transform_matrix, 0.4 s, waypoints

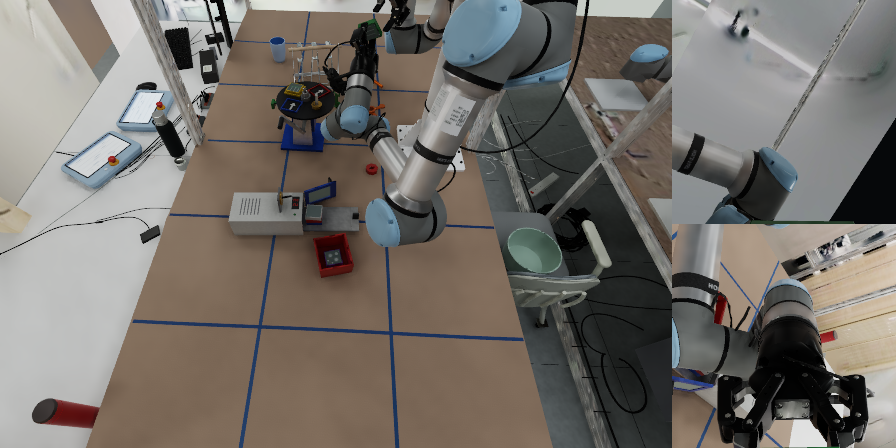R 267 32 535, 53 69 -49, 51 20 83, 72. L 303 53 507, -12 -94 31, 50 21 84, 56. Camera 377 1107 1048, 1 -55 -83, -100 -3 1
right matrix: -0.675 0.514 0.530 0.267 0.695 0.203 0.689 0.032 0.246 0.834 -0.494 0.535; gripper: 0.072
left matrix: 0.858 0.500 -0.122 0.303 -0.258 0.212 -0.943 0.053 -0.445 0.840 0.311 0.507; gripper: 0.056

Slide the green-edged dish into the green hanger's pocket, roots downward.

right matrix: -0.675 0.514 0.530 0.275 0.696 0.202 0.689 0.043 0.247 0.834 -0.494 0.527
left matrix: 0.858 0.499 -0.121 0.303 -0.257 0.212 -0.943 0.053 -0.445 0.840 0.310 0.507; gripper: 0.016
